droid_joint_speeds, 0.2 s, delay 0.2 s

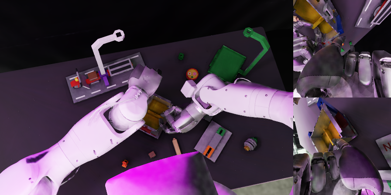R joints 88 -41 -32 83 132 -57 -30, 387 -65 73, 43 71 -57, 80 -59 -14, 4, tips -43 -88 194, -42 -97 193, -28 -77 98, -6 -78 91, 12 -85 82. L joints 68 -27 8 92 -127 23 -23, 497 -51 141, 30 -7 -95, 87 -40 31, 30, tips -47 78 196, -47 117 196, -26 79 99, -6 81 93, 13 87 83. Camera 172 34 1059, 29 -6 -96, -21 -98 0

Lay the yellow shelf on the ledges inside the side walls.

[0.01, 0.00, 0.00, 0.01, 0.01, 0.00, 0.01, 0.85, 0.000, 0.000, 0.000, 0.000, 0.000, 0.000, 0.000, 0.000, 0.000, 0.000, 0.000, 0.000, 0.000, 0.000, 0.000, 0.00, 0.00, 0.00, 0.00, 0.00, 0.00, 0.00, 0.70, 0.000, 0.000, 0.000, 0.000, 0.000, 0.000, 0.000, 0.000, 0.000, 0.000, 0.000, 0.000, 0.000, 0.000, 0.000]
